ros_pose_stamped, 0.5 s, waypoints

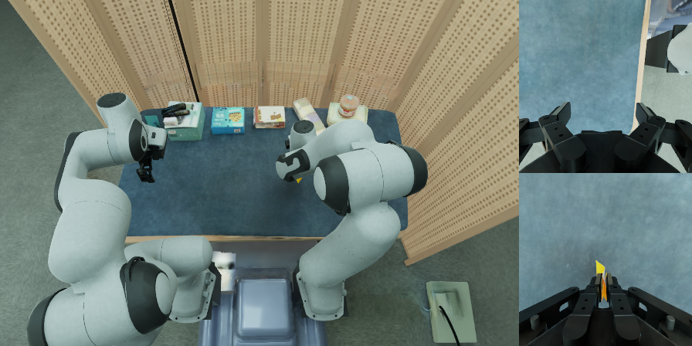R 415 -193 92, 2 -9 -100, 19 -98 9, 6. L 309 351 314, -2 1 -100, -100 -2 2, 85. Camera -187 -15 1138, 50 0 -87, -1 -100 0
right_pose: {position: {x: 0.4152, y: -0.1932, z: 0.0917}, orientation: {x: 0.994, y: 0.095, z: 0.007, w: 0.043}}
right_gripper: {position: 0.0065}
left_pose: {position: {x: 0.3093, y: 0.3507, z: 0.3140}, orientation: {x: 0.713, y: -0.701, z: -0.011, w: 0.002}}
left_gripper: {position: 0.0849}

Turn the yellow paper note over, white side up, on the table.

right_pose: {position: {x: 0.5138, y: -0.0150, z: 0.0939}, orientation: {x: 0.966, y: 0.207, z: 0.038, w: 0.147}}
right_gripper: {position: 0.0001}
left_pose: {position: {x: 0.3093, y: 0.3506, z: 0.3140}, orientation: {x: 0.714, y: -0.700, z: -0.010, w: 0.002}}
